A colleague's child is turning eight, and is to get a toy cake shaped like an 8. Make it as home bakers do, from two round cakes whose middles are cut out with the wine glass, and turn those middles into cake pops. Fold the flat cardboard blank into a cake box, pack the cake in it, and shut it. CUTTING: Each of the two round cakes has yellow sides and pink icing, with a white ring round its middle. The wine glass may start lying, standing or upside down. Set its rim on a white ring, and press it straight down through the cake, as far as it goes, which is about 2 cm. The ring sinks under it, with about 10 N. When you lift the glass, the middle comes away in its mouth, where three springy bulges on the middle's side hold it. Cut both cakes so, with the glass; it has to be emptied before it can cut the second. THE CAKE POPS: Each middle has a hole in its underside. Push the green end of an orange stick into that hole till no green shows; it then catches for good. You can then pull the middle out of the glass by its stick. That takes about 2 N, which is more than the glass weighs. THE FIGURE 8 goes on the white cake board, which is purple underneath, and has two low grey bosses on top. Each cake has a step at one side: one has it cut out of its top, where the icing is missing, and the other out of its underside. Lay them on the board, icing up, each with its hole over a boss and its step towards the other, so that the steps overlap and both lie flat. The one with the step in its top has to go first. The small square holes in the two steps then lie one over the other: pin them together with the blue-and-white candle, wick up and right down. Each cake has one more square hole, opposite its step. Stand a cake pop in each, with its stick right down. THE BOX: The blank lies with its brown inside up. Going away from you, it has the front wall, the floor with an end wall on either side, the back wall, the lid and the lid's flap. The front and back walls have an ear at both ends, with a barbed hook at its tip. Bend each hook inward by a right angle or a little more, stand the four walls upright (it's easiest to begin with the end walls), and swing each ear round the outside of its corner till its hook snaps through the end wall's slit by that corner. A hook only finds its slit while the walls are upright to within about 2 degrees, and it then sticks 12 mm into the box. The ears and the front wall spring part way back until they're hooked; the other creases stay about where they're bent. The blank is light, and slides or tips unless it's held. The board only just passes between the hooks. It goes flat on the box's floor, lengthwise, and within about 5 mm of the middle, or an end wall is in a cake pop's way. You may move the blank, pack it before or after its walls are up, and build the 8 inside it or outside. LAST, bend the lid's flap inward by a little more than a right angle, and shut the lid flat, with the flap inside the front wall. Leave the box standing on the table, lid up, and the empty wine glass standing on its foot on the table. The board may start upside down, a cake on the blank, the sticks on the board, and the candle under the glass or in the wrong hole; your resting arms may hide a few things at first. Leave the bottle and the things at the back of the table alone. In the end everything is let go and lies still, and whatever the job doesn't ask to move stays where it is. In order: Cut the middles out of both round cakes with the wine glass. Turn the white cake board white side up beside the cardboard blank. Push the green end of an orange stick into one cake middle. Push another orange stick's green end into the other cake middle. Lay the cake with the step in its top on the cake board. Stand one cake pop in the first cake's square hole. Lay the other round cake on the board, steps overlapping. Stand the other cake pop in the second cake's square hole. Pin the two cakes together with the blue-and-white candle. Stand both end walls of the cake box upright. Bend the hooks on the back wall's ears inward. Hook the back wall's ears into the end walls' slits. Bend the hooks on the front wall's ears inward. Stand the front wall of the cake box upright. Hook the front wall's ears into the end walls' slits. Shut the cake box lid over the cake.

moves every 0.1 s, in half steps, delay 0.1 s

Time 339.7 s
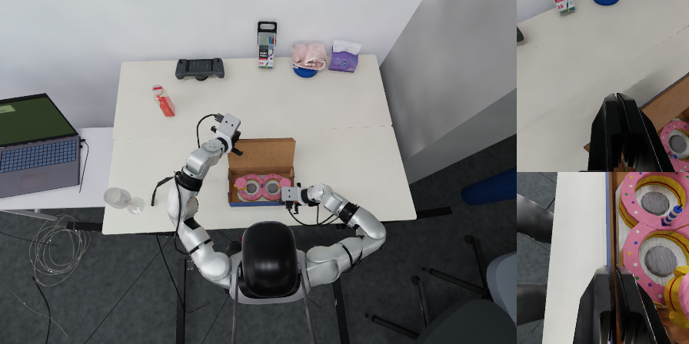C572 R521738299429570496499504600003e583694268 L486694349544561566584498446000e449676284

R497498505 L501502504
R497498505 L501502504
R497498505
R497498505
